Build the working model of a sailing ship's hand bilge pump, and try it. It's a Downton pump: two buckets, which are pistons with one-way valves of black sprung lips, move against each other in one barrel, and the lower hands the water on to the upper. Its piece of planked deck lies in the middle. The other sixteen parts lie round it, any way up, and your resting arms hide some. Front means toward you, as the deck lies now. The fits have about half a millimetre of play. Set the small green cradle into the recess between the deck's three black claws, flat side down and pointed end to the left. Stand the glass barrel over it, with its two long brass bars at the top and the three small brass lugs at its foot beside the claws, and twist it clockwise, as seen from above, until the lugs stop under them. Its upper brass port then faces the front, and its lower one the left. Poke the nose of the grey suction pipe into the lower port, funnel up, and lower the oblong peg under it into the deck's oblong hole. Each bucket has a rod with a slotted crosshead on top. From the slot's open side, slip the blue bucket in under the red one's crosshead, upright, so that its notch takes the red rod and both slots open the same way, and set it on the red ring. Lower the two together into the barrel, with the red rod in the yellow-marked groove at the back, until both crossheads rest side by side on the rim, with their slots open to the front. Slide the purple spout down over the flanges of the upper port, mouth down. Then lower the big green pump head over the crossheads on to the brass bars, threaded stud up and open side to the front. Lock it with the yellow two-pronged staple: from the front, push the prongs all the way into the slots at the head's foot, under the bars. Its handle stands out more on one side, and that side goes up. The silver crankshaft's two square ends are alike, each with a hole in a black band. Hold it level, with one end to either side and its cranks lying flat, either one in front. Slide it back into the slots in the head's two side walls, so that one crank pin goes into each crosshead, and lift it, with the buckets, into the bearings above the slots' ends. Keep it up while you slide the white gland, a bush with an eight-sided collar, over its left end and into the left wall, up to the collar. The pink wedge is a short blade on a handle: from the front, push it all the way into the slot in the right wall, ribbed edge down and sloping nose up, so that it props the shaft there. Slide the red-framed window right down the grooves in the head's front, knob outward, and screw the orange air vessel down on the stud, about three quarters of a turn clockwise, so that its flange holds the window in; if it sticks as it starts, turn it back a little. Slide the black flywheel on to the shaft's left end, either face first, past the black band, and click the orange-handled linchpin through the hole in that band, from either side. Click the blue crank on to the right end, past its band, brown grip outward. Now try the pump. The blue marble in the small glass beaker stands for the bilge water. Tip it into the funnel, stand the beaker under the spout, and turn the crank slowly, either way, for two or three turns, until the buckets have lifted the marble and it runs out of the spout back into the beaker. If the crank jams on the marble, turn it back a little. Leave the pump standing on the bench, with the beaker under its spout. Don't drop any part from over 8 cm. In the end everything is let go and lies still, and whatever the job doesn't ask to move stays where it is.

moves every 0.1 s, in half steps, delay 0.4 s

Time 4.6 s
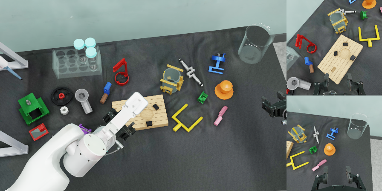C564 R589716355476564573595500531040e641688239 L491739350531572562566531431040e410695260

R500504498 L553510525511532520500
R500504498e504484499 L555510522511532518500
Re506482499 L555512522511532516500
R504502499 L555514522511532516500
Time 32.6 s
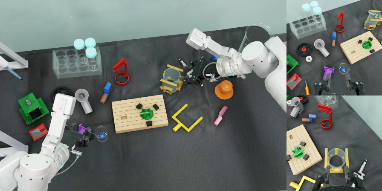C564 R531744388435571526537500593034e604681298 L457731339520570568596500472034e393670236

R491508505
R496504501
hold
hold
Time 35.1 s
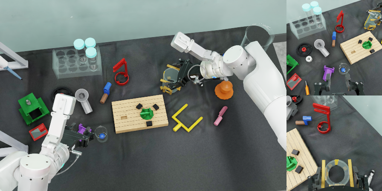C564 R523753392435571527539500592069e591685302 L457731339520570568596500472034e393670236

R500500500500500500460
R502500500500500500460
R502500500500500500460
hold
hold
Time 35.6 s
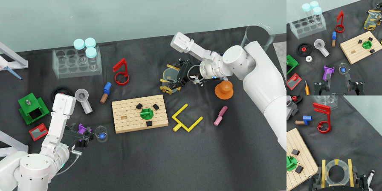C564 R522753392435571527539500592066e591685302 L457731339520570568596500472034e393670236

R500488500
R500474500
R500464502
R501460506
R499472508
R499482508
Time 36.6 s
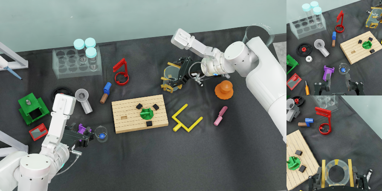C564 R523748391436572527539500592066e594683302 L457731339520570568596500472034e393670236

R500496502
hold
hold
hold
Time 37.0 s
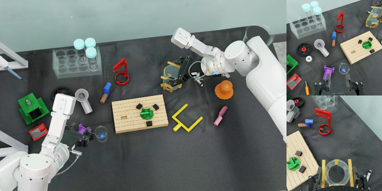C564 R523747392435572527539500592066e594682302 L457731339520570568596500472034e393670236

R496478497500504500490
R495458493500506500490
R480442472502512500490
R467440454502518498490
R456454436500516500490
R457472434500516502490
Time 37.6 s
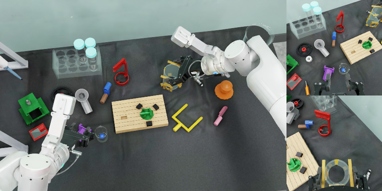C564 R522744391436572528541501591066e597682301 L457731339520570568596500472034e393670236

R462484439498514502490
R458494436498514502490
R456498436500516500490
R455504433500514502490
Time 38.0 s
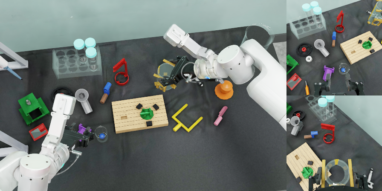C564 R515733382441571538554499584066e605684297 L457731339520570568596500472034e393670236

R459516444499512504490
R469528458498510502490
R476534463498508502490
R479526470500508502490
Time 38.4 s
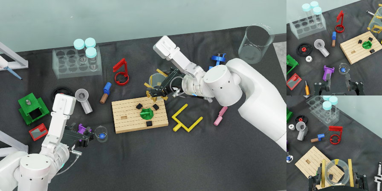C564 R508731371446571546564499577066e606691293 L457731339520570568596500472034e393670236

R485518479e500502498
R490518486e505488505
R500516500
R504516503
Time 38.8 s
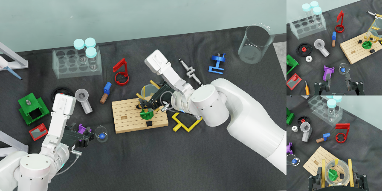C564 R504735366450570550570499571066e604698290 L457731339520570568596500472034e393670236

R500516500
R500518498
R501522496
R501516496
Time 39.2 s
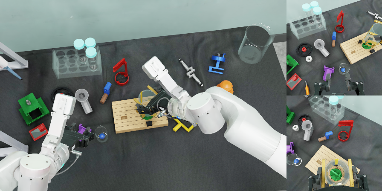C564 R503738364449570550570500571066e604698290 L457731339520570568596500472034e393670236

R501510496
R500506498
R500506498
R500506498
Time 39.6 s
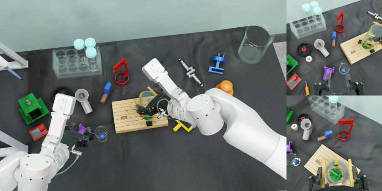C564 R503740364449570550570500571066e604699290 L457731339520570568596500472034e393670236

R500506498
R500504498
hold
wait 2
R498504498498502500490
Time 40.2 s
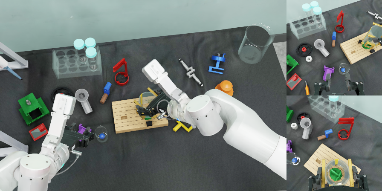C564 R503741364449570550570500571066e604699290 L457731339520570568596500472034e393670236

R498510498
R498514498
R498514500
R498510498
R498508500
R496510499
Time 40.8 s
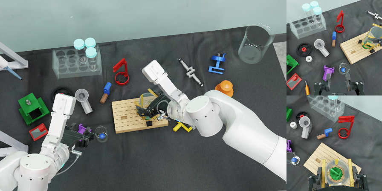C564 R503743364450571550571500571066e603700289 L457731339520570568596500472034e393670236

R498510498
R496508497
R498506500
R498506500
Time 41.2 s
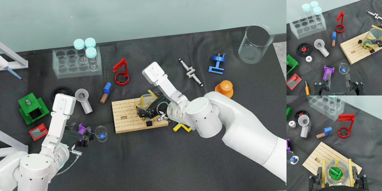C564 R503745364450571550571500570066e603700289 L457731339520570568596500472034e393670236

R498504498
hold
hold
hold
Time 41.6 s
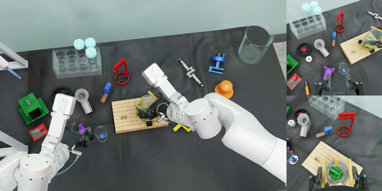C564 R503746364450571550571501571066e603700289 L457731339520570568596500472034e393670236

R498504500
R498510500
R498508500500516498490
R500502500500530500490
R498500498500534500490
R498500500500536500490
R496500499500538502490
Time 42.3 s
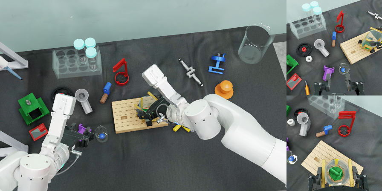C564 R503747364453571552574500567066e601703288 L457731339520570568596500472034e393670236

R498498500500538502490
R496500497500538502490
R496500499500538502490
R496500499500536502490
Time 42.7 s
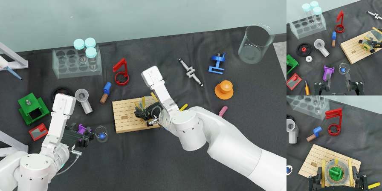C564 R504748364468571563589500546066e593710285 L457731339520570568596500472034e393670236

R494498499500534500490
R494498497500518500490
R494498499
hold
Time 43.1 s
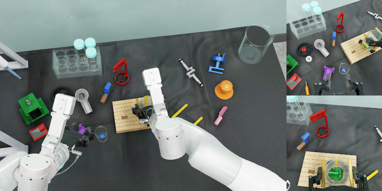C564 R504748364486571569598500520066e583716282 L457731339520570568596500472034e393670236

hold
hold
hold
hold
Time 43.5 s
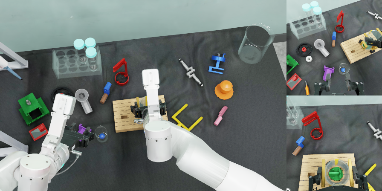C564 R504747364492571570599500512066e578717281 L457731339520570568596500472034e393670236

hold
R498500500500500500514 L500500500500498500505
L500500500500498500505
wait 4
R502486486 L500508512500510512500
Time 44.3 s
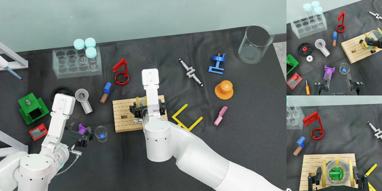C564 R503747364491571570599500512069e578717281 L457731339519570568596500473038e393671236

R505472472 L498514524498520524500
R506464463 L497514530497524528500
R507466459498498502500 L497512530499524528500
R514484440488496508500e433554391 L498510524498524524500
R533474447493492505500 L499508520498522522500
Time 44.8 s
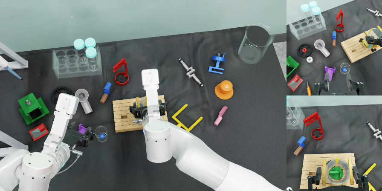C564 R504744362492570571599500512069e575720277 L457733341518573566594508465038e394672239

R537478462498494502500 L495504517499514516500
R547488474498492502500 L498504514498514514500
R564492482498488500500 L495504515497516518500
R581492487498488498500 L497504516499516518500
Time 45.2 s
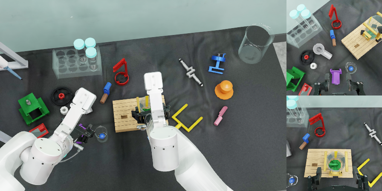C564 R507735354488570570599499517069e567728263 L457735345516576562583524450038e395674246

R560498494501494496500 L498502512500510510500
R565500501501496494500 L496502510498510510500
R567500497499490496500 L494504513497514516500
R590496505501490494500 L495504515497518518500
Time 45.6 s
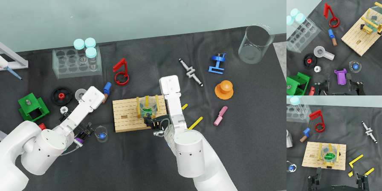C564 R516732349480571568596503526069e572730258 L457736348514579560574532440038e397673250

R564498505503494496500e601468513 L496500510498510510500
R562500504503494496500e603462505 L496500511498510510500
R571500500501490496500 L496504511498516514500e506474521
R590498505501490494500 L496502513499518516500e510470526
